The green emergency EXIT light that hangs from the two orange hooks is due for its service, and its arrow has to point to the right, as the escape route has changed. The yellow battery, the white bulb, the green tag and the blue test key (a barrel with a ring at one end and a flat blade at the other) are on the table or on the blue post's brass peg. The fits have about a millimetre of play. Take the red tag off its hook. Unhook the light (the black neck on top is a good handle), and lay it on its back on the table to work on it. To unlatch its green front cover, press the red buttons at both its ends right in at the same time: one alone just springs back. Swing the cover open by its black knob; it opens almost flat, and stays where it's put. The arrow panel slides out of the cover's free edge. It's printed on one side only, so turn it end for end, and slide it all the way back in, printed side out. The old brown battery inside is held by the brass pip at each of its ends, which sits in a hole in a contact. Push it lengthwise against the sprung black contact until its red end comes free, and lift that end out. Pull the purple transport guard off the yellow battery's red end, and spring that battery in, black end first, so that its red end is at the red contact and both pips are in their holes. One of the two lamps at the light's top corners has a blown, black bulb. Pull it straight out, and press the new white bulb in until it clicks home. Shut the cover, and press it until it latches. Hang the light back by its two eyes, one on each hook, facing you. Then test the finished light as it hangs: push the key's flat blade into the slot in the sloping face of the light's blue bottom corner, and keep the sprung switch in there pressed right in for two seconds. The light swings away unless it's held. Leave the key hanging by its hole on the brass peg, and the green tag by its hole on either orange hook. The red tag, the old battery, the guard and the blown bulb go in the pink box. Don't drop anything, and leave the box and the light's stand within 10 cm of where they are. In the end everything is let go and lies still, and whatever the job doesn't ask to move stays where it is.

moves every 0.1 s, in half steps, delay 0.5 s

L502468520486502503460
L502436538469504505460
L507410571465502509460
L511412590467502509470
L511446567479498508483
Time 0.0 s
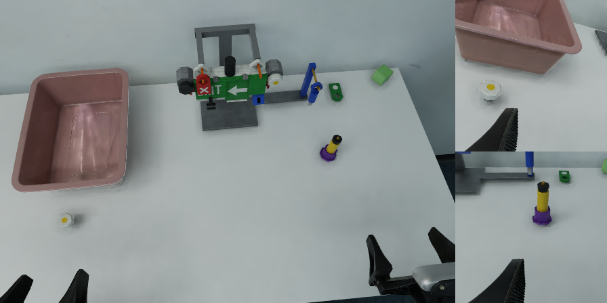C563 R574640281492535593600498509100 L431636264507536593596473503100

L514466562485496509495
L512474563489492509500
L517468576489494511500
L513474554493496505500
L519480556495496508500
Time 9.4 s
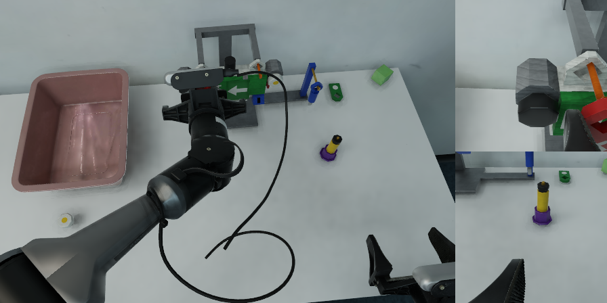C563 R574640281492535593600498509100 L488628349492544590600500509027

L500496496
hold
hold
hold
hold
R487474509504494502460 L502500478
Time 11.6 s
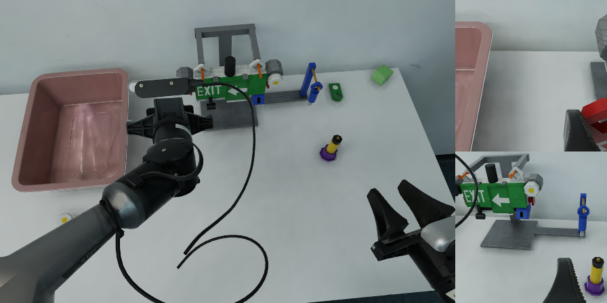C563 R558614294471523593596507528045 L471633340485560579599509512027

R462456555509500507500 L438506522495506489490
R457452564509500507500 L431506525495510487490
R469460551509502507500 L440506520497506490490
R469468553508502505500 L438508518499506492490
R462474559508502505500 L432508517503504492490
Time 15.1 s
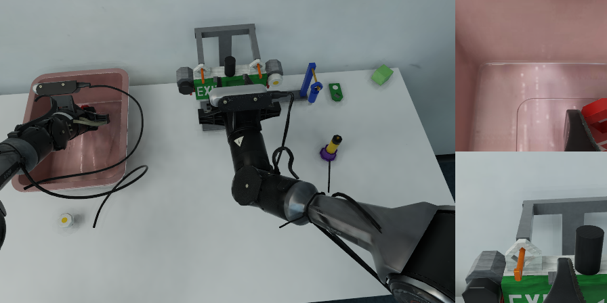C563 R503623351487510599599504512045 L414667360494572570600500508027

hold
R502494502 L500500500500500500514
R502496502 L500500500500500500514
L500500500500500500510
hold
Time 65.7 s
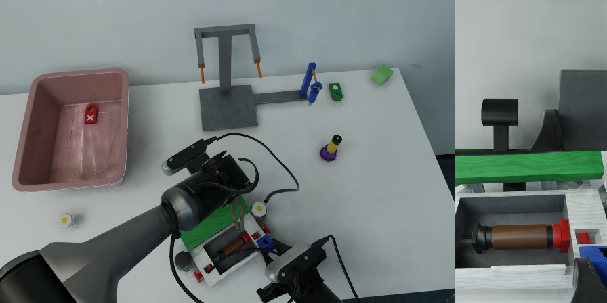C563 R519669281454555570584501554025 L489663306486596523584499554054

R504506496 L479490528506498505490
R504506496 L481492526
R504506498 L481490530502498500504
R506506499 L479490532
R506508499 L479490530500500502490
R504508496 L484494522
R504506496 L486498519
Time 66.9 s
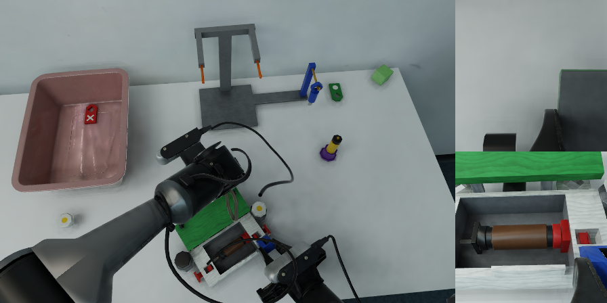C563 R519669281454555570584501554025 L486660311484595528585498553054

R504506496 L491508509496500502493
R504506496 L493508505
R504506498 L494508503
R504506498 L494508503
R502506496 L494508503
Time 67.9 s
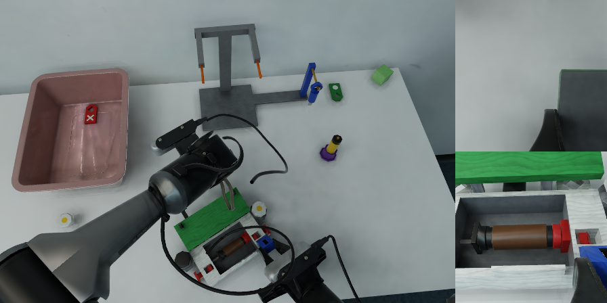C563 R519669281454555570584501554025 L483659315484595528585498553054

R504506496
R504506496 L500500500493544513490
R504506496 L500500500485588527490
R504506498 L500500500480622536490
R504506498 L500500500478634540504
R504506498 L500500498478638542500
R504506496 L500500498478638542490
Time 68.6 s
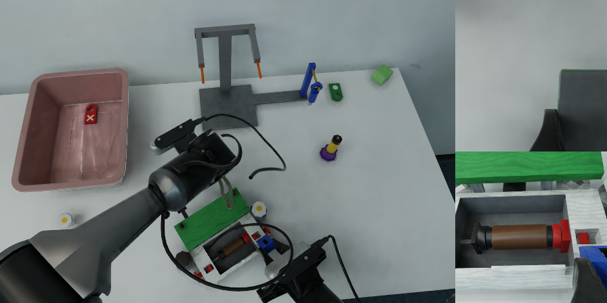C563 R519669281454555570584501554025 L483660315484595527586500551054

R504506496 L500500500478640542490
R502506496 L498500500478640542490
R502506498 L498500500478640542504
R504506498 L496500500478640542500
R504506498 L496500498478638542490
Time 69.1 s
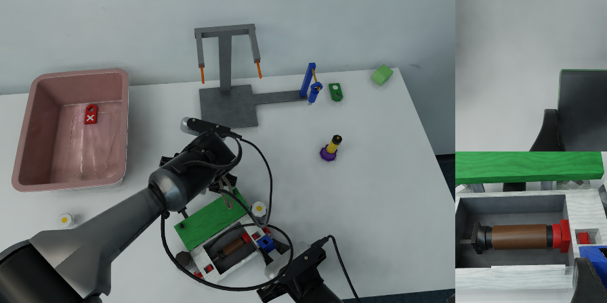C563 R519669281454555570584501554025 L483660315484595526592524470054

R504506496 L496500498478638542490
R504506496 L498500500478638542490
R504506496 L498498500478640542504
R504506498 L503500494485594529500
R504506498 L507502491493550513490
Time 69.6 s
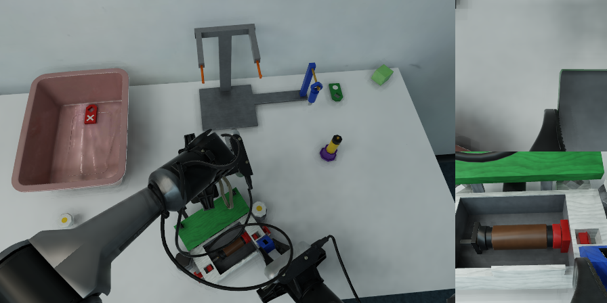C563 R519669281454555570584501554025 L483660314483595525517528406054

R504506496 L511502487498516504490
R504506496 L512504485500506500490
R504506496 L514504481500504500504
R504506498 L516504479
R504506498 L514500483502502498490
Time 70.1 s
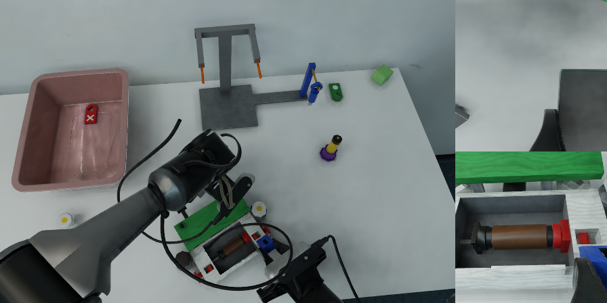C563 R519669281454555570584501554025 L482660313482595526434508425054

R504506496 L511498489
R504506496 L509496495
R504506496 L508492497504502498504
R504506498 L508492497
R502506498 L506492499504502498490
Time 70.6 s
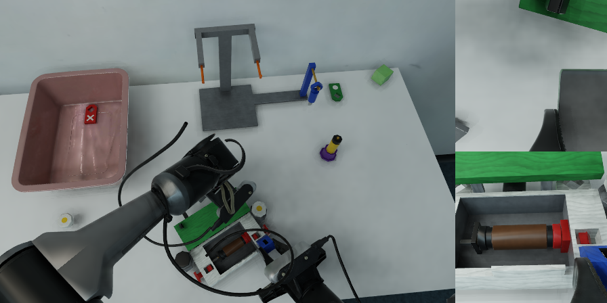C563 R519669281454555570584501554025 L483662311481595525431505428054

R502506498 L506494499
R504506496 L502496500
R504506496 L500498500500500500504
R504506496
R504506498 L500500500500500500490
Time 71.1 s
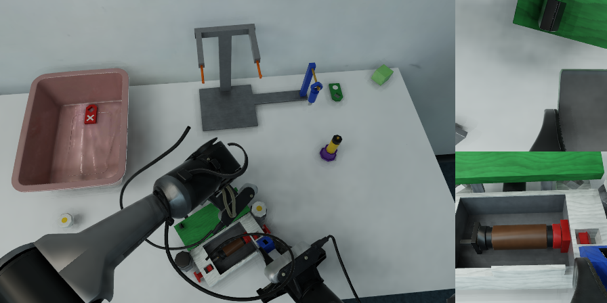C563 R519669281454555570584501554025 L483662310481595525431505428054

R504506498 L498506500491500491490
R504506498 L494512497481502484504
R504506496 L501512490483502486500
R504506496 L505508488489502491490
R502506496 L509504489494500495490
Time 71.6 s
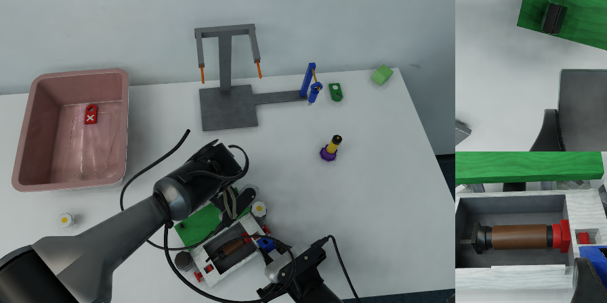C563 R519669281454555570584501554025 L484661310482595526431506428054

R502506498 L511504487
R504506498 L509500487498500498504
R504506498 L507498489
R504506496 L505494490498500498490
R504506496 L505492492
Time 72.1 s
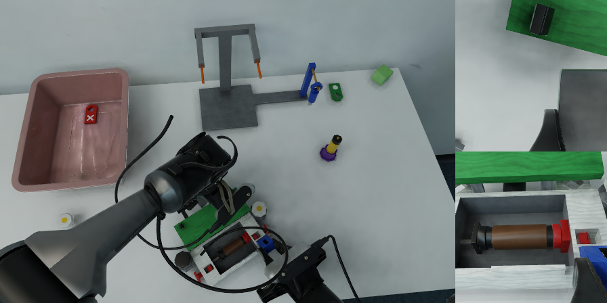C563 R519669281454555570584501554025 L484663309487597519431505428054

R504506496 L499496494498498498504
R504506498 L495500493
R504506498 L493502491498498498490
R504506496 L491502491
R504506496 L498504496496506500504
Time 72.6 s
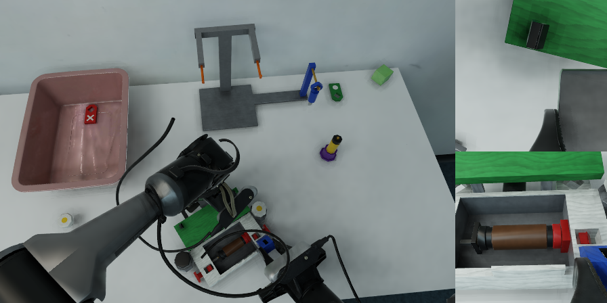C563 R519669281454555570584501554025 L485662308488597519430505429054

R504506496 L502504496496512504500
R504506498 L506504497494518503490
R504506498 L508506499493520505490
R502506498 L508506499493522505490
R502506496 L510508497493520505504
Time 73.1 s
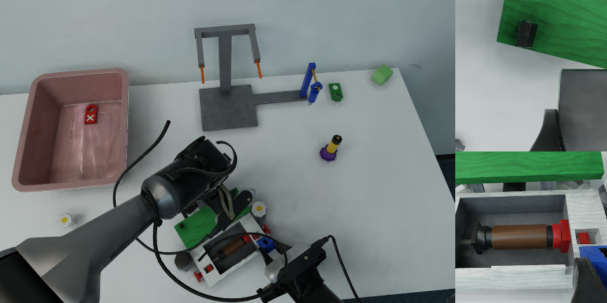C563 R519669281454555570584501554025 L484662307488597520430506429054

R504506496 L513510495493520507500
R504506496 L513510495493522507490
R504506498 L513510491493516505490
R504506498 L513510487494510503504
R504506496 L514512481494504501500
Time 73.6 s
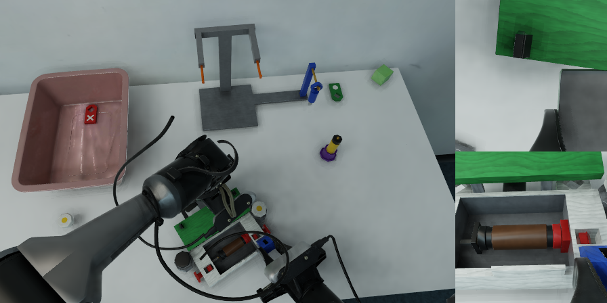C563 R519669281454555570584501554025 L485661307489597520422504438054

R504506496 L519514476496504502490
R504506496 L517514476494504501490
R504506498 L516516478494504501490
R504506498 L516514481494502499504
R504506498 L511512487
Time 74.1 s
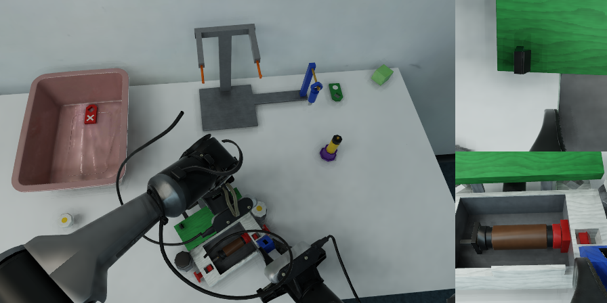C563 R519669281454555570584501554025 L486661308488597520416501445054

R504506496 L509510489496500500490
R504506496 L509510489
R504506496 L507510491
R504506496 L505508494496498500504
R504506498 L500504498
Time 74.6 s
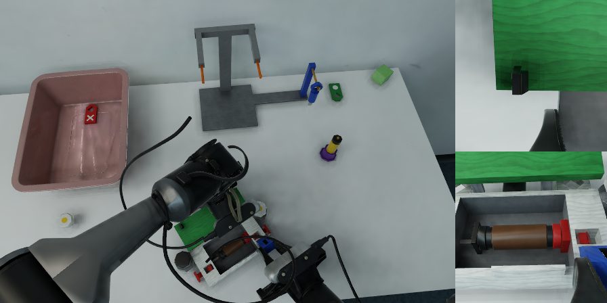C563 R519669281455555570584501554025 L487662306487597520415500447054

R504506498 L500502500500500500490
R502506496 L500498504
R502506496 L497498506502500500504
R504506496 L498498504
R504506498 L498498504500500500490
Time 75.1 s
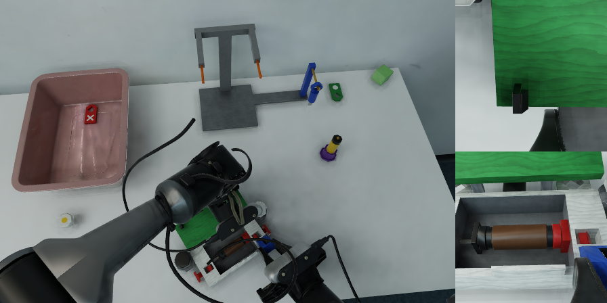C563 R519669281455555570584501554025 L488663304488598518415499447054

R504506498 L498498504
R504506498 L498498504502500500504
R504506496 L500498504
R504506496 L498498504500500500490
R504506496
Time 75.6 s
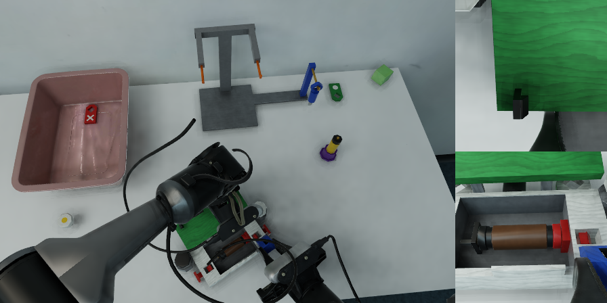C563 R519669281455555570584501554025 L488663304488598518415499447054

R504506498 L500498502500500500515
R504506498 L500498502502500500516
R504506496 L500500502500500500510
R502506496
R502506496
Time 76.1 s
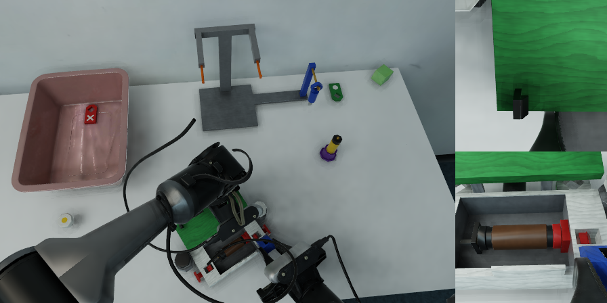C563 R519669281455555570584501554025 L488663304488598518415499447054

R504506498
R504506498
R504506498
R504506496 L489498513
R504506496 L477494528
R504506496 L470490537
R504506496 L468488539
R504506498 L478492522
R502506498 L489496507
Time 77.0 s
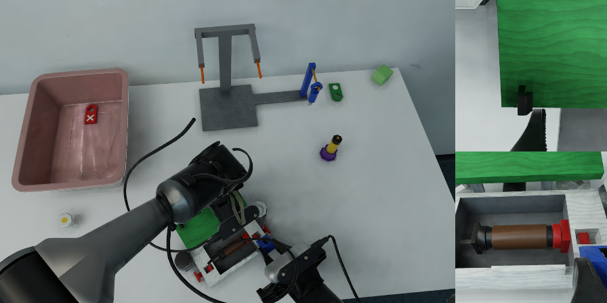C563 R519669281455555570584501554025 L489663304488598518415500447068

R502506498 L496500498
R502506496 L499502494
R504506496 L499502494
R504506496 L499502494
R504506498 L499502494498500502483
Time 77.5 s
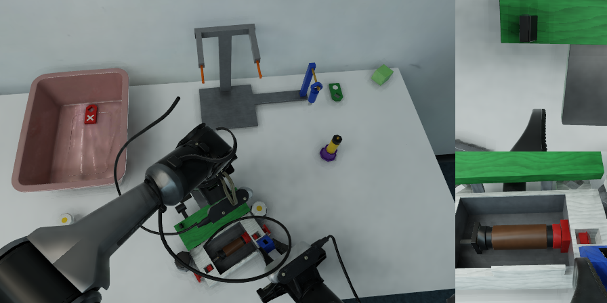C563 R519669281455555570584501554025 L484661312488597519415500447068

R504506498 L498500496498500500483
R504506496 L498500498500500500491
R504506496
R502506496
R504506498
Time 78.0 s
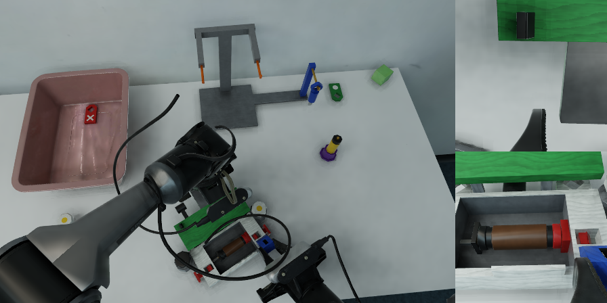C563 R519669281455555570584501554025 L484661312488598518415500447064

R504506498 L507504487
R504506496 L517508476
R502506496 L514508477498500500500
R504506496 L519510470
R504506498 L524514464
R504506498 L526516460
R504506498 L523514466494502499500
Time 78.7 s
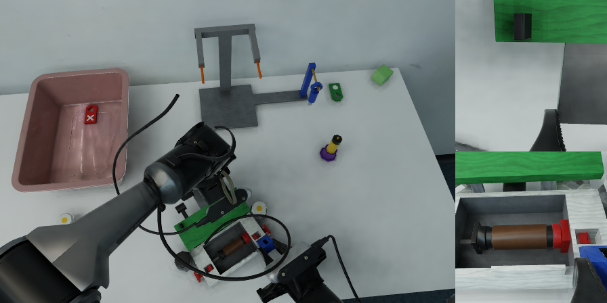C563 R519669281455555570584501554025 L484661311488598519415500447053

R504506496 L524514464492502499500
R504506496 L526516462492502499500
R502506496 L526516458492502499500
R502506498 L528518457492502499500
R504506498 L528518457492502499500
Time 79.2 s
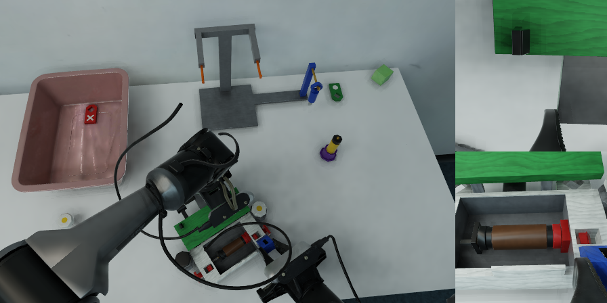C563 R519669281455555570584501554025 L485661310487597520416500446053

R504506496 L526518458492502499500
R504506496 L519516468492502497500
R502506496 L517514474494500497507
R504506498 L515512475494500499500
R504506498 L514512477494500499500
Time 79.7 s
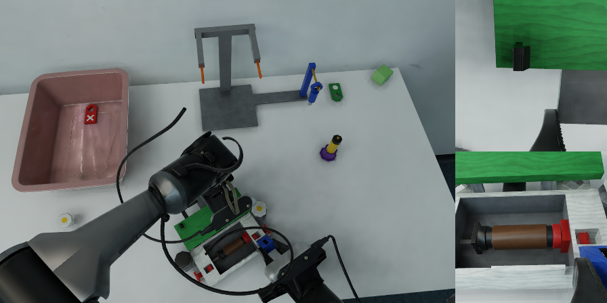C563 R519669281455555570584501554025 L486662308487597519416500446054

R504506496 L514512477
R504506496 L512512479
R504506496 L512510481
R504506498 L512510481
R504506498 L512510483
R504506496 L510510483
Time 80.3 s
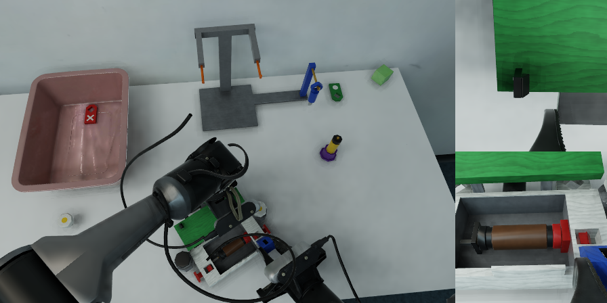C563 R519669281455555570584501554025 L487662306487597519415499447054

R504506496 L508512485494500499500
R502506496 L508512485494500499500
R502506498 L508512485494500499500
R504506498 L508512485494502499500
R504506498 L508512485
R504506496 L508512485
R504506496 L508512485
R504506496 L508512485
R502506496 L508512485
R502506498 L510514481494500499500
R504506498 L513516475492500499500
R504506496 L515516473492502499500
R504506496 L515516473492502499500
R504506496 L513516473492502499500
R504506498 L513516475492502499500
R504506498 L513516475492502499500
R502506496 L512514479492502499500
R502506496 L510514479494502499500
R502506496 L510514479494502499500
R504506498 L512514479492502499500
R504506498 L507510487496502500500
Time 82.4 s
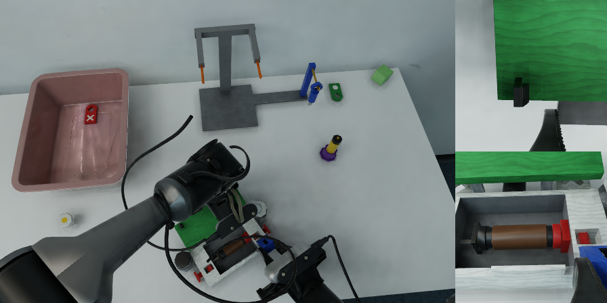C563 R519669281455555570584501554025 L488663305488598518416499446054

R504506498 L503506494498500500500
R504506496 L500504500500500500500
R504506496 L497500506
R504506496 L497500506502500500514
R504506496 L498502504502500500513
R504506496 L497500506502500500507
R502506498 L497496514
R502506498 L496494516
R504506498 L496494516
R504506496 L496494516
R504506496 L497496514
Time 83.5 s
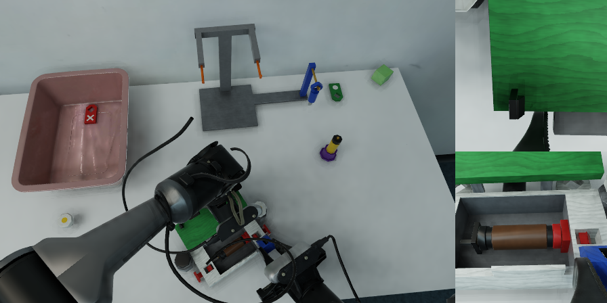C563 R519669281455555570584501554025 L488663303488598516416499446066

R502506496 L492490519
R502506498 L485484525
R504506498 L486452521
R504506496 L489424513
R504506496 L492436501
R504506496 L494456497
R504506498 L499482486498486496500
R504506498 L506494477497472492500
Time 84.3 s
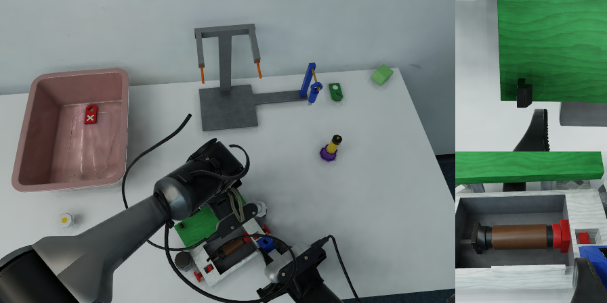C563 R519669281455555570584501554025 L488662306489598518416500446066

R504506496 L509496469495458487500
R504506496 L510500465495454485500
R502506496 L512500461496452483500
R502506498 L514500461496454483500
R502506498 L516500463496454481500
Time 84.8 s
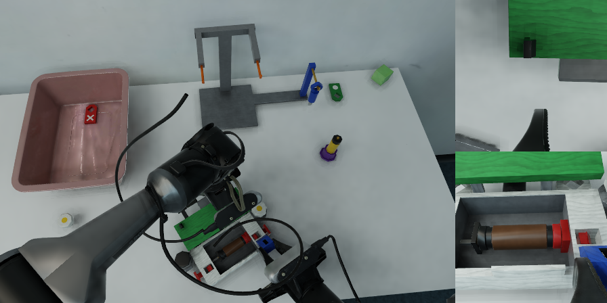C563 R519669281455555570584501554025 L487655307488598518417500444066

R504506498 L518498466496454481500
R504506496 L519498466496452481500
R504506496 L519498466498452482500
R504506496 L518500466498452482500
R504506496 L518500466498454482500
